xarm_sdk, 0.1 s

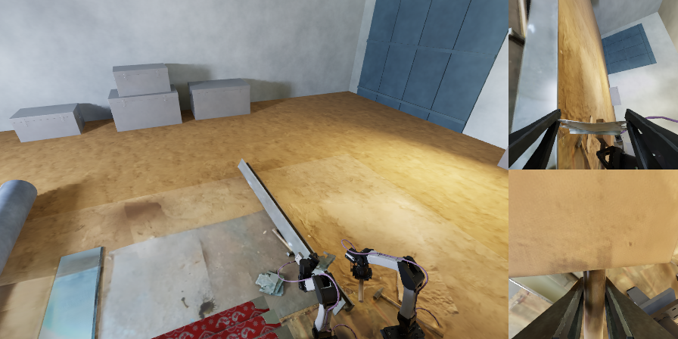R 292 -128 212, 10 -25 -96, -46 -87 18, 25. L 415 150 290, 79 -58 -19, -4 -35 94, 84. Camera -596 656 1599, 84 -12 -52, -14 -99 0
right.set_servo_cartesian([292.0, -128.1, 212.4, 169.7, -11.6, -25.6])
right.set_gripper_position(233)
left.set_servo_cartesian([415.4, 149.6, 289.7, 101.4, -17.3, 50.2])
left.set_gripper_position(799)

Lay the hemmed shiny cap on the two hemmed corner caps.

right.set_servo_cartesian([299.1, -148.6, 189.8, 169.6, -8.8, -27.5])
right.set_gripper_position(0)
left.set_servo_cartesian([381.7, 202.0, 255.9, 118.3, -30.2, 50.5])
left.set_gripper_position(573)
